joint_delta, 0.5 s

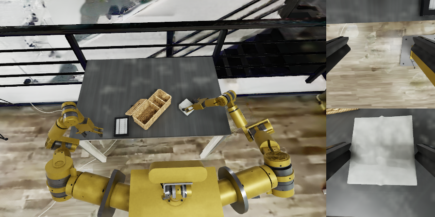R joints -53 61 71 -87 45 81 -7, 597 -171 41, 40 42 -81, 65 -76 -6, 91. L joints 35 49 -62 -114 -78 135 -68, 341 484 111, -2 1 -100, -3 -100 -1, 91. Camera -94 43 1217, 50 -2 -87, -3 -100 0

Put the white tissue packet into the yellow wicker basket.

R502510479473458504520444
